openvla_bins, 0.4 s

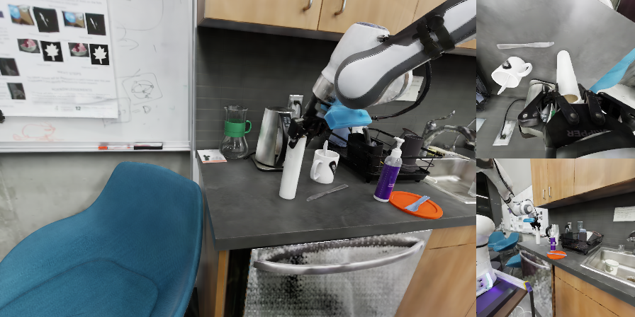R 182 -44 748, -29 70 66, -86 12 -50, 50. Camera 410, 8 -92 -38

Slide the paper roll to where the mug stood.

125 132 121 128 128 128 120
